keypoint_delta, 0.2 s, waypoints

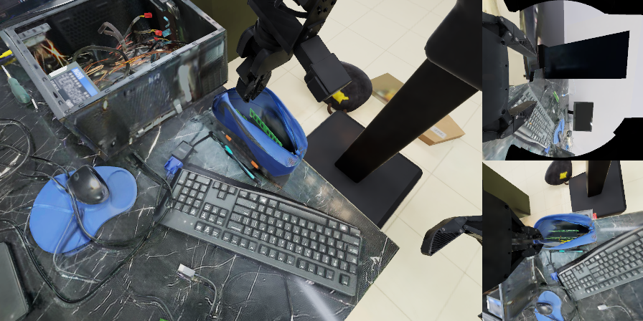R 18 378 335, -17 97 16, -80 -4 -60, 11. L 333 426 -21, -81 28 -52, -54 -3 84, 108. Camera 565, 2 90 44, 100 -2 0

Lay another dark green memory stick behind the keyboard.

R503499522512496514503499511
